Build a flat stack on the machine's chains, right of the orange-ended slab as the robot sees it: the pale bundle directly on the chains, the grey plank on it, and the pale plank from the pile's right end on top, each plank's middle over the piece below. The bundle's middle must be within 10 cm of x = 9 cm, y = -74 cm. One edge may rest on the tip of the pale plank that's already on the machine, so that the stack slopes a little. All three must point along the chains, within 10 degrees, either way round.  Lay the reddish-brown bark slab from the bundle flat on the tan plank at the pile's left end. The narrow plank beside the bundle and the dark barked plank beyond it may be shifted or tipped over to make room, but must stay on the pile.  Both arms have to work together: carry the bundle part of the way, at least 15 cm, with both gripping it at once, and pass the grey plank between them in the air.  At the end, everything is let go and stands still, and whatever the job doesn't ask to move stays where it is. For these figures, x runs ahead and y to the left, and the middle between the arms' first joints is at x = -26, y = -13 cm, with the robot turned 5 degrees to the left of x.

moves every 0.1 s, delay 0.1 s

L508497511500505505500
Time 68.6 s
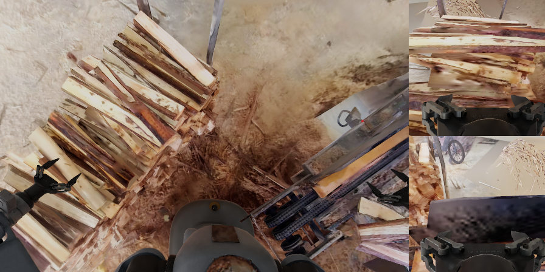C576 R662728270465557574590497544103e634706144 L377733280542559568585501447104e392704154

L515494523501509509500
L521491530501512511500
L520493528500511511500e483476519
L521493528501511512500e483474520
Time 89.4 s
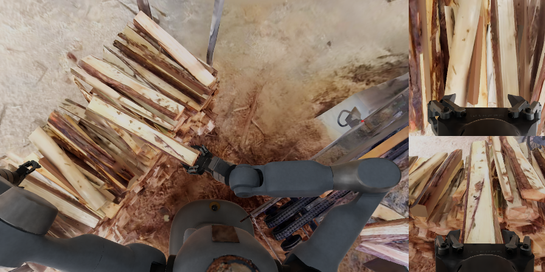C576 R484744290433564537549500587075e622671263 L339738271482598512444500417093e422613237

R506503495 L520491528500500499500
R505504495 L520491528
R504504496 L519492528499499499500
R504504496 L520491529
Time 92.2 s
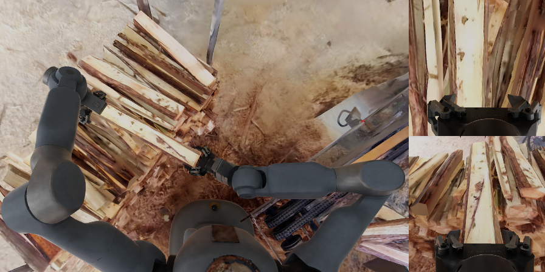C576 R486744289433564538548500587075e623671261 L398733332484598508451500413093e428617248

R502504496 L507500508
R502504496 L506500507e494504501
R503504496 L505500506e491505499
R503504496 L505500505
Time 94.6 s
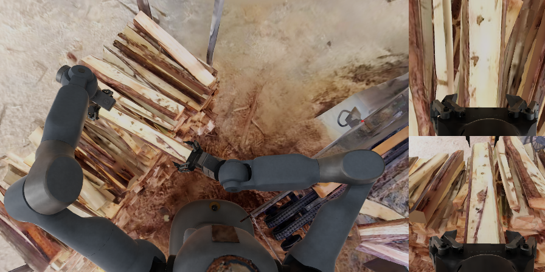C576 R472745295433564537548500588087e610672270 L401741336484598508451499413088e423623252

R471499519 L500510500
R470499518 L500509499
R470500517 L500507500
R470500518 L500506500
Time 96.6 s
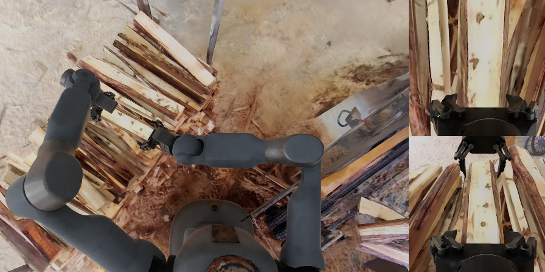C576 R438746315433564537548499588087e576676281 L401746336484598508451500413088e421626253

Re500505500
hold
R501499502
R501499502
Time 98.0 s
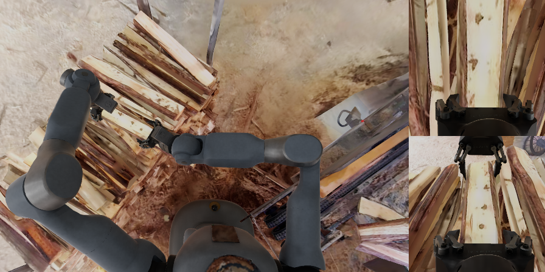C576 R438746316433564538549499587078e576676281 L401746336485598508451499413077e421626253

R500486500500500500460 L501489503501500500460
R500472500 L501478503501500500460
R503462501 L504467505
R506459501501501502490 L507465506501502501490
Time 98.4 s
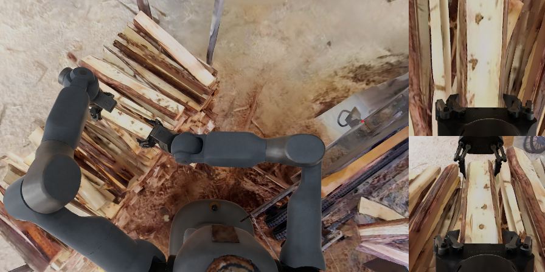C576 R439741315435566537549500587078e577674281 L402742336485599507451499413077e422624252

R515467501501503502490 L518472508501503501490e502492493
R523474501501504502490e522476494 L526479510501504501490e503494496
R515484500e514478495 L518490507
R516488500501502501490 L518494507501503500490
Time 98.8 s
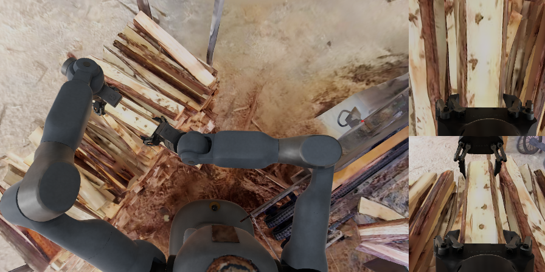C576 R447731316436565541553500585078e585667279 L411732338485599509447499415077e424621250

R522489499501504501490 L526495507501504500490
R517490500501503502490 L520495507501503501490
R517490500501502502490 L520496506501503501490
R523490500500504502490e521488493 L527495507501504500490
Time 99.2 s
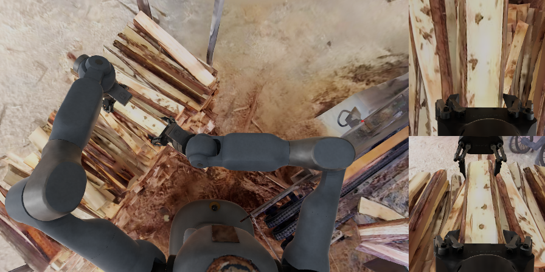C576 R454730316438565543557499582078e590664278 L420731339486599509443500418077e427620250

R517490500500503501490e515487494 L521495507501503500490
R517491500501503501490 L521496507500503500490
R524491500501504501490 L528496508500504501490
R519491501501503501490 L522495508501503501490e504501504
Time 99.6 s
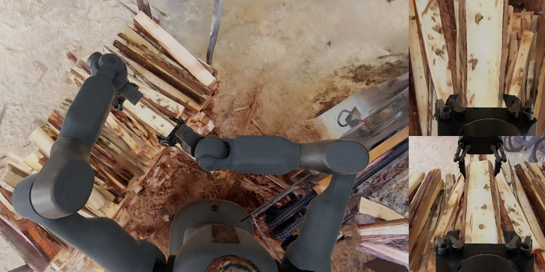C576 R465729316441565547562500579078e598661274 L432730342487599510438500422077e431619252

R517491500501502501490 L520496506501502501490e502501503
R522491499501503501490 L527497506500503500490
R518491500501503501490e515489491 L522496507501503500490
R517490500501503501490e514488491 L521495507501503500490
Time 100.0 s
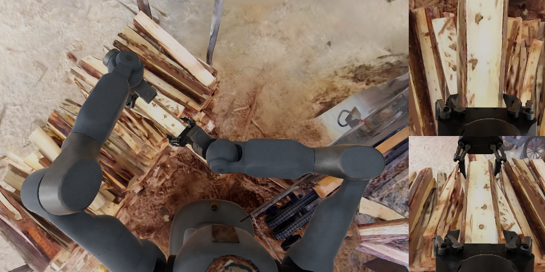C576 R474728316443566549565500576078e606660271 L442729343487599511434500425077e435618254

R523490500501504501490 L528495507501504500490
R518491501501503501490 L522495508501503501490
R515491500501503502490 L520496507500503501490e503504505
R517491500501503502490 L521496507500503500490e501505506
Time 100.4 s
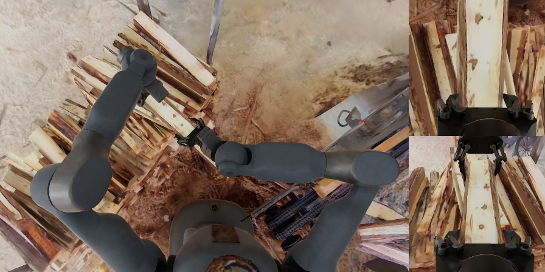C576 R482727315445566552569501572078e612658267 L452728344487599511431499428077e439618256

R518491501502503501490 L523496507501503500490
R509492500 L511496505
R507492500 L509497505
R507492500501501501490 L510497504501501500490e497504503
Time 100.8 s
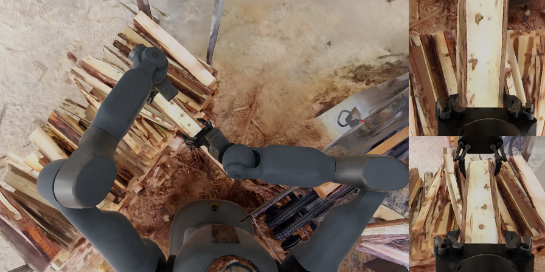C576 R489726315447565554571500570078e616658264 L459727345488599512428499430077e440620257

R507492501 L510497505e496505504
R505492500 L507498504
R504492500501501501490 L506498504501501500490
R502492500 L505497505
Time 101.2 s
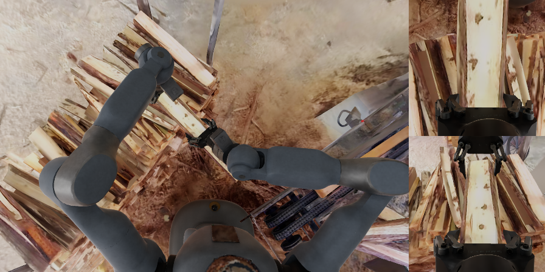C576 R492726315448566555573500569078e619658262 L463727346488599512427500432077e440621258

R501492501 L504497505
R502492501 L504497505e497504503
R502492500502500501490 L504497504501500500490e496505503
R501493500 L503498504
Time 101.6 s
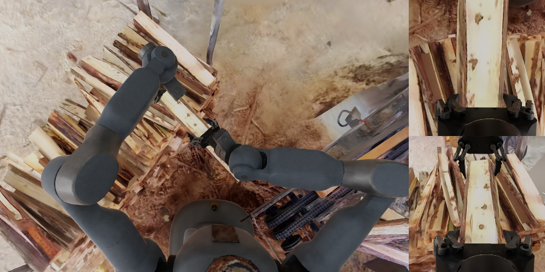C576 R494725315449566555573500568078e620658261 L465726346488598513426500432077e440621259

R499493500 L500498503
R497493500 L499498503
R496493500e498493499 L498498503
R496493500 L498498503
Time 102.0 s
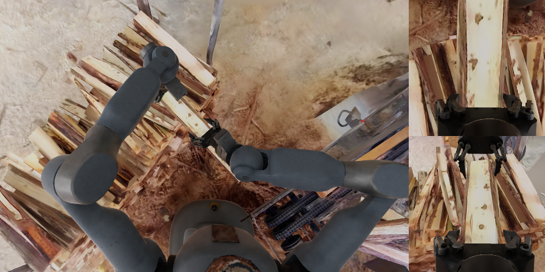C576 R495725316449565556573499568078e621658261 L466726346489599513426500433077e439622259

R496493499 L498498503
R496493499 L498498502
R496493499 L498499502
R496494499 L498499502
R496494499 L498499502500500501523
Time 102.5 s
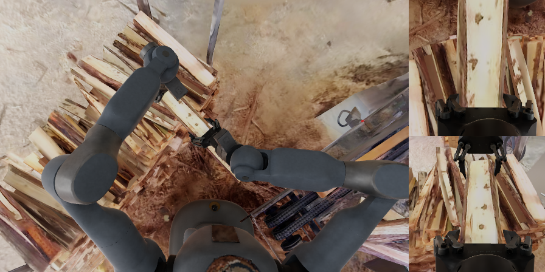C576 R495725316449565556574499568078e621657260 L466726346489599513426500433077e440622259

R496493499 L498499502500500501523
R496493499 L498499502500500500521
R496492501 L500500500500500500507
R496492501
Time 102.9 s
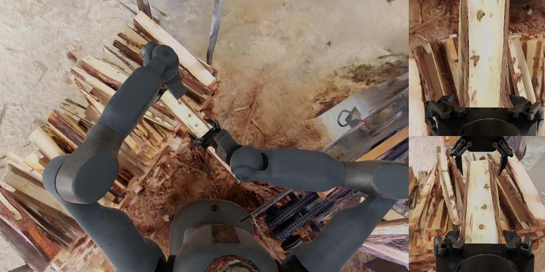C576 R495726315449566556573500568078e621657260 L466726347488598513426500432099e440622260

R496492501
R497494501
R498495501
R498497501 L497486502
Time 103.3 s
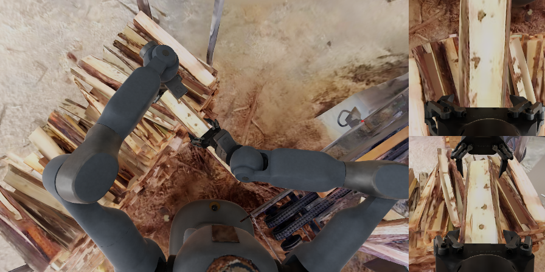C576 R494724315448565556573499568078e621656260 L466726347488598513426500432099e440621259

R499497501 L494472505
R513495501500504501490 L489464507
R528493502500508501490 L488465505
R537492503501509500490 L480477497
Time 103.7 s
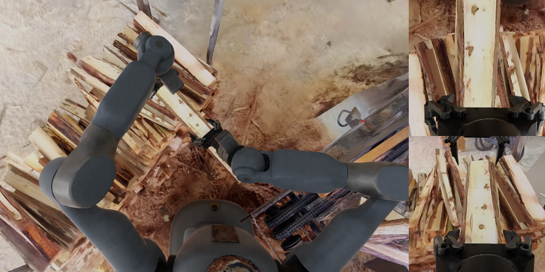C576 R500723315451565559577500564078e624656257 L461714348487598512426499432099e438620256

R535493500500508500490 L475487491
R536495500500509500490 L471499484
R536495501500509500490 L473504482
R536494500500509500490 L474507480
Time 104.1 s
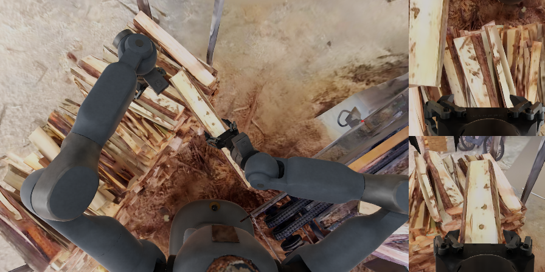C576 R514721315459565564584500554078e632656249 L450712343487598513427500432099e431617251

R536494500501508500490 L474506481e485494481
R536494501501508500490 L475506481e487494481
R536495501500509500490 L474506481
R536495500500509500490 L474507481500499499500
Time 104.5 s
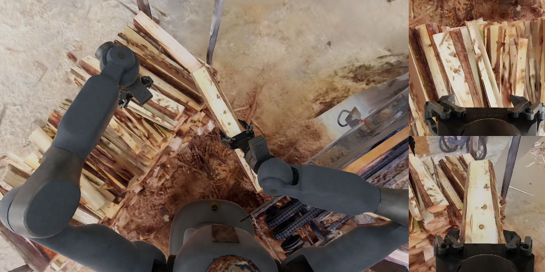C576 R529719315467564569590500543078e640658239 L439714336487598513426500432099e424616243

R536495500500509500490 L475507482
R537495501500509500490 L476506483
R536494501500508500490 L476506483
R536494500500508499490 L476506483
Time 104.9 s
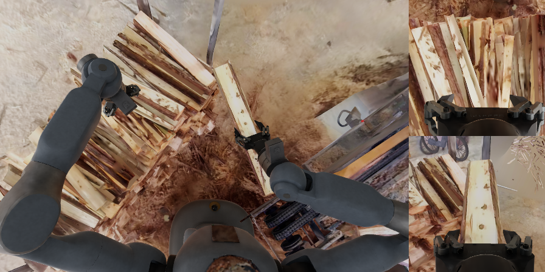C576 R543716315476565572595500532078e646660229 L428716330488598513427500432099e416617236

R537495500501509499490 L477506483
R536495500501509500490 L478505483
R536496500500509500490 L477505484
R536495499500509500490 L477506484
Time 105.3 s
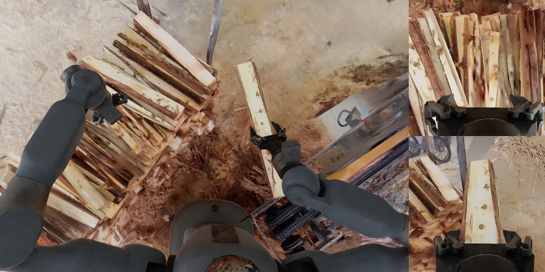C576 R558714314485564575598500519078e650664218 L418718324488598513427500432099e409619229

R537496499500509500490 L478507484
R537496497500509500490 L479507485500499500500e480513483
R537497497500509500490 L479507485e480515484
R536497497500509500490 L480507486
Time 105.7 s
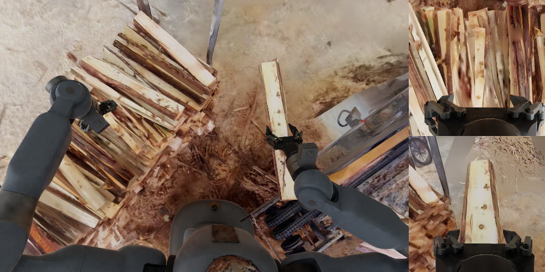C576 R573713312495564576600500506078e653668208 L408721318487598513428500431099e401623223

R536497496500510499490 L479508486
R536497495500510499490 L479509485
R535497495500509500490 L480509486
R536497495501510500490 L481509487
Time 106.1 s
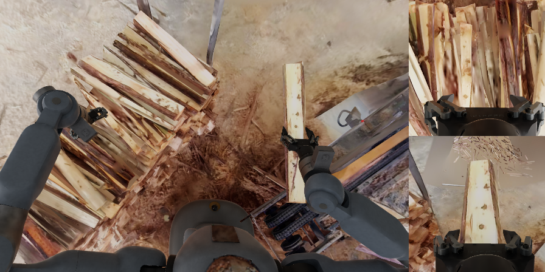C576 R587712310506565576600500492078e655673199 L398724312487598513428499431099e395628217

R536496495501510500490 L481510488
R536496495501510500490 L482510488
R536497495500510500490 L482510488
R537497495500510499490 L482511488
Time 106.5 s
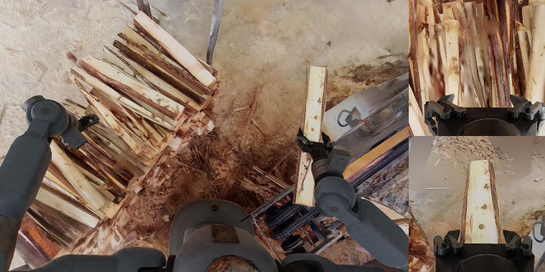C576 R602712307517565574598500478078e655678191 L390728308487598513428499431099e391633211

R536496495500509499490 L482511489
R537496496501510500490 L483511489500499499500
R537496496501510500490 L483511490
R537497495500510500490 L483511490
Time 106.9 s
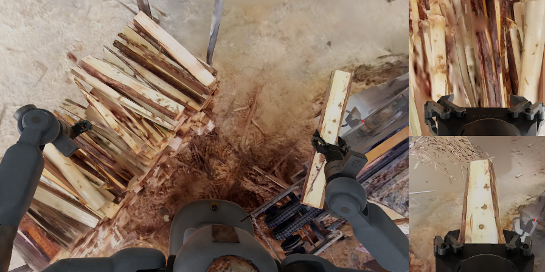C576 R616711304527565571594500465078e655682185 L382733303487598512428499430099e387638206

R537496495500510499490 L483510490
R537496494501510499490 L483510491
R537497493501509500490 L483510491
R537497491501509500490 L483510490
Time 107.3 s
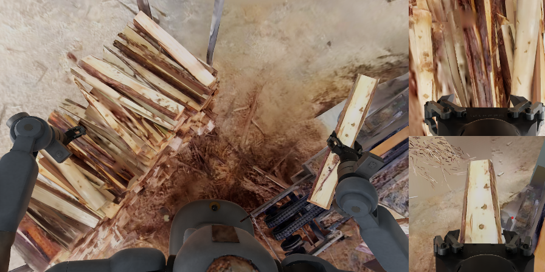C576 R631710301536565567588501452078e654686179 L375737299487598512428499430099e385642202

R537497490501510500490 L483509491
R535497488501509500490 L484509491
R535497486501509501490 L484510491
R535497485501509501490 L484510491
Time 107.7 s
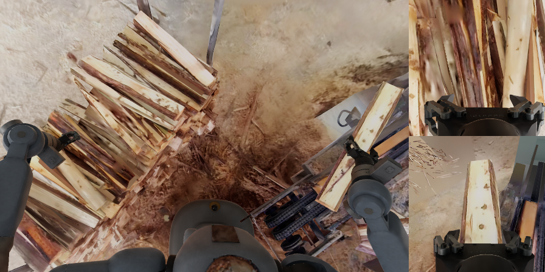C576 R643710296543564563582502442078e652689173 L369741296487598512428499430099e383645199

R534497484501508501490e495500478 L484509491
R532498482502508501490e493497474 L484509491
R531499481502508501490 L485509492
R530501480501508501490 L485509492500499499500
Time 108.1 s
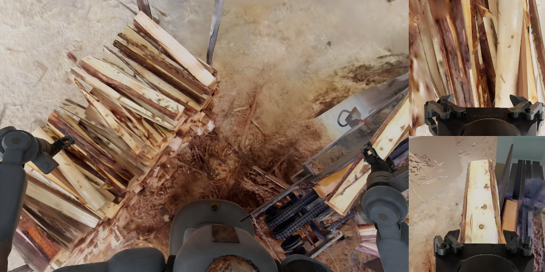C576 R657709287550564559573506432078e649691163 L361745292487598512428499430099e383645197

R530500480501507501490 L485509492
R531500479502507501490e489493472 L483508489e507483504
R531500479502507501490e489488470 L484509488e506487504
R530505478501507501490 L485510489e503494503
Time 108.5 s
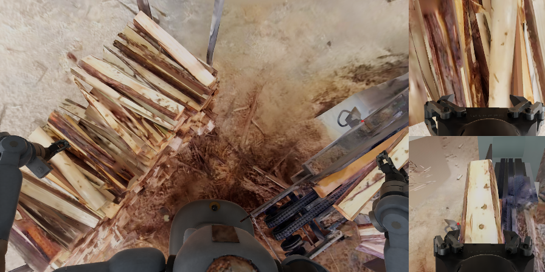C576 R669709279554564555565509425078e644691154 L356748289488598513428501430099e386639199

R529509479501507502490 L485510490e501499502
R526516481501507501490e488489476 L486511491e498503500
R524522483501506501490e488484476 L486510492e496506498
R519528485500504501490 L489512493e496508498
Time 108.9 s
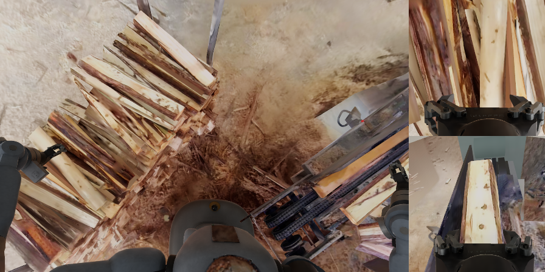C576 R679715271558563551558513419078e639689145 L350752286488598513429500430099e387637201

R516531488500504501490 L490513493500499500500e495508498
R508536492 L492514495
R504537495 L492513497
R501539497e498492495 L494514497
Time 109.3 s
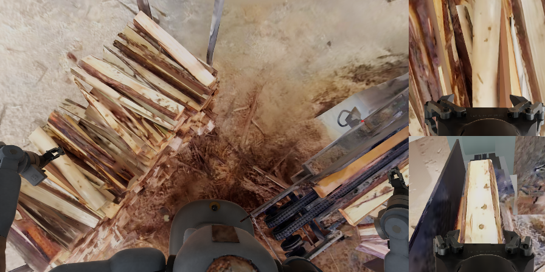C576 R684728267559563550555514417078e636687140 L347758284488598512429500430099e386639202

R500538498e500491499 L495514498e502497511
R500538498 L497514498e503494514
R499538499 L495514497
R498536500 L498514498
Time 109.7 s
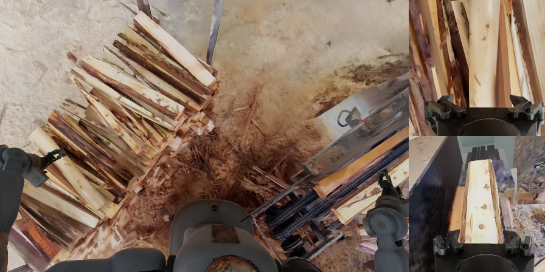C576 R684742267560563550554514417078e636685140 L345763283487598512429500430099e386639205

R498530500 L500512500e501499510
R499524500 L500508501e504494513
R499513500 L498504500
R499511500 L499503501
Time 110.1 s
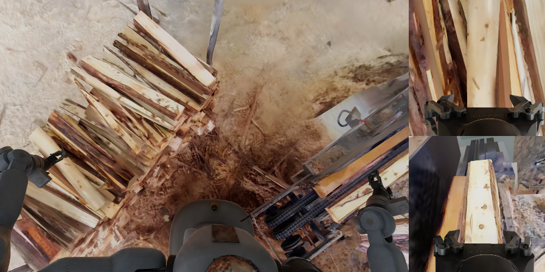C576 R684752266559564549554514417078e637684141 L345767282488599512429500429099e387639208

R499511501 L500503502
R498513500 L501504501e505494511
R499510501 L500504501e506492514
R499507501 L499502499
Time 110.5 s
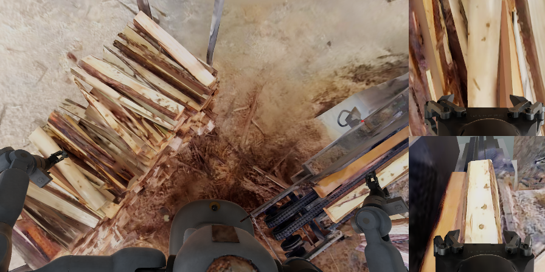C576 R684756267559564549554514417078e638684142 L345768283488598512429500429099e387638211

R499506501 L500503500
R499507501 L500502501
R498507501 L501502501e505494511
R498506501 L501502502e507492514
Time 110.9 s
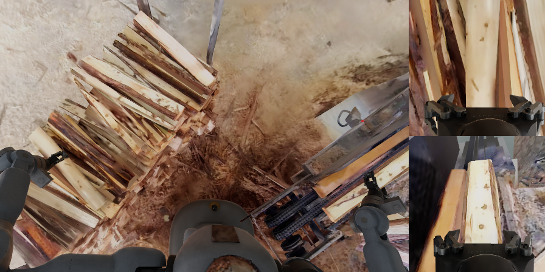C576 R684758267559564549554514417078e639684143 L345769283488598513429501429099e388637213

R499504501
R499502501 L500502499
hold
hold
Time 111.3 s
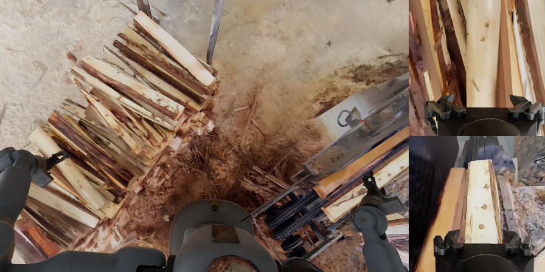C576 R684759267559564549555513417078e639684144 L345770283488598512429500429099e390636216

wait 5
R499502501 L499502500500500500492
R499503500 L499504501500500500492
R500504500 L500506501500500500494
R501504500 L500506502e503498511
R501504500 L499505501e504497513
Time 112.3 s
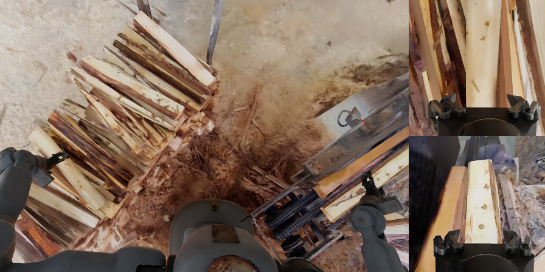C576 R684761267559564549555513417078e639683144 L345772283488598513429500429092e389637217

R501504500 L498504501
R501504500 L499505502
R501503500 L500505502
R501503500 L499505501e503500510
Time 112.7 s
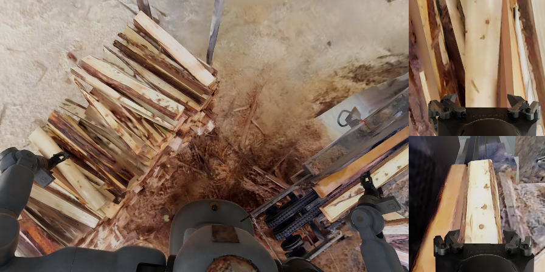C576 R683762267559564549555513417078e640683145 L344774283488598512429500429092e390637220

R501503500 L499505502e504499512
R500503500 L499503500
R501503500 L500504501
R501504500 L500504502
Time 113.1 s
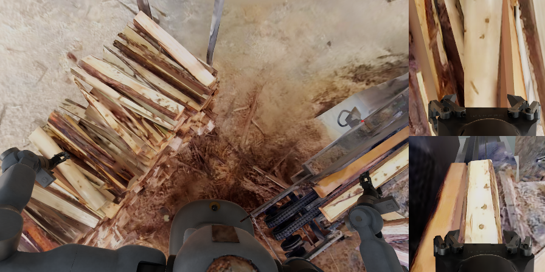C576 R683763267559564549555513417078e640683145 L343775283487598512429500429092e391637223

R501505500 L500505502e502501509
R501505500 L499505502e503500511
R501504500 L498505501
R501504500 L499505501
